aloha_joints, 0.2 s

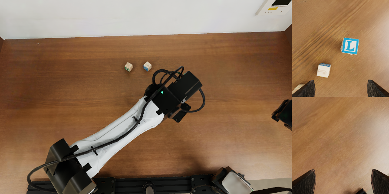R joints -44 71 78 -77 -2 -1, 193 -412 258, 26 -22 -94, -65 -76 0, 59. L joints -52 105 92 -55 -3 -8, 275 -85 182, 28 -27 -92, -69 -73 0, 60. Camera 69 30 787, 37 -2 -93, -3 -100 1
[-0.910, 1.829, 1.607, -0.962, -0.057, -0.132, 0.59, -0.760, 1.240, 1.368, -1.349, -0.037, -0.026, 0.59]

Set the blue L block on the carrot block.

[-0.881, 1.672, 1.503, -0.992, -0.125, -0.261, 0.60, -0.760, 1.240, 1.368, -1.349, -0.037, -0.026, 0.60]
